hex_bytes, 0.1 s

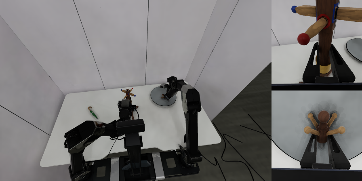R 238 781 598, -20 95 26, 77 -2 64, 22. L -68 602 458, 7 1 100, 100 -2 -7, 21. Camera 809, -3 75 66, 100 3 0

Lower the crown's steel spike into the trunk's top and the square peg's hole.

89B7D373B80E8517E6FFF800800800800800800FFF
